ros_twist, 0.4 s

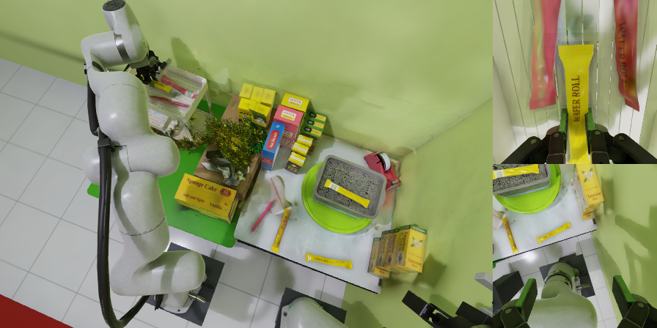R 149 -369 506, 25 -7 -97, -26 -96 0, 91. L 639 630 240, -1 -1 -100, -100 9 1, 23. Camera 107 26 1134, 33 12 -93, 34 -94 0

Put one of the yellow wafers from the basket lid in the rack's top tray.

right_twist: {linear: {x: 0.000, y: 0.000, z: 0.000}, angular: {x: 0.00, y: 0.00, z: 0.00}}
right_gripper: {position: 0.091}
left_twist: {linear: {x: 0.001, y: 0.001, z: -0.002}, angular: {x: 0.00, y: 0.00, z: 0.00}}
left_gripper: {position: 0.023}
